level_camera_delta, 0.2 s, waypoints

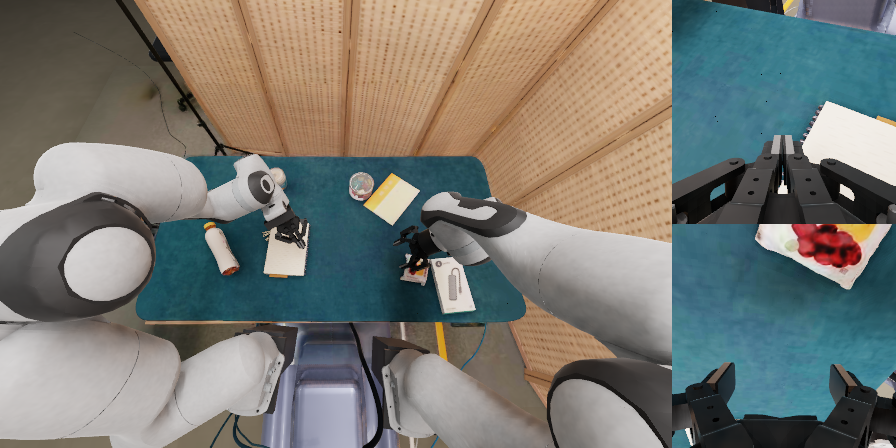R 219 738 182, -52 84 -12, 15 -5 -99, 70. L -123 756 226, 41 72 -55, -88 16 -45, 1. Camera 846, 0 93 37, 100 0 0

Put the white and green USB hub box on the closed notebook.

R532501484499499497499 L531507487501488508499
